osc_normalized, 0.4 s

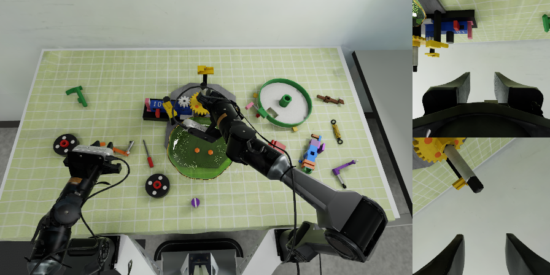R 390 -57 277, 87 17 -46, 14 81 57, 35. L 266 259 218, 90 -15 -42, 16 99 0, 30. Camera -3 1 868, 41 -4 -91, -4 -100 3

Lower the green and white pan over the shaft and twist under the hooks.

[0.024, -0.184, 0.045, 0.388, 0.125, -0.193, -0.23, 0.000, 0.000, 0.000, 0.000, 0.000, 0.000, 0.39]
